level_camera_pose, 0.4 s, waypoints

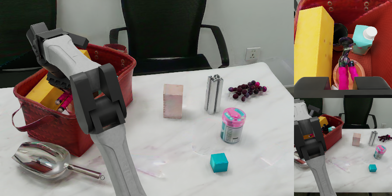R -237 671 922, 18 77 61, 92 10 -39, 8. Camera 821, 0 60 80, 100 0 0
R441668481518577561592510461008

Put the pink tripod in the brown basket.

R441670480517576563591512461000
